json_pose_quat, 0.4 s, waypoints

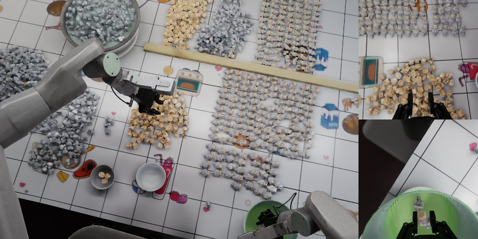R 188 -291 59, -14 22 -97, 83 56 1, 22. L 473 94 122, -1 -53 -85, -100 2 0, 28. Camera 137 -48 1104, 30 6 -95, 21 -98 0
{"right": {"position": [0.188, -0.291, 0.059], "rotation": [0.112, -0.464, -0.877, -0.064], "gripper": 0.022}, "left": {"position": [0.473, 0.094, 0.122], "rotation": [0.196, 0.673, -0.687, 0.191], "gripper": 0.028}}

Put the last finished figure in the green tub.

{"right": {"position": [0.185, -0.291, 0.057], "rotation": [0.117, -0.463, -0.876, -0.061], "gripper": 0.037}, "left": {"position": [0.425, 0.052, 0.112], "rotation": [0.196, 0.587, -0.771, 0.149], "gripper": 0.027}}
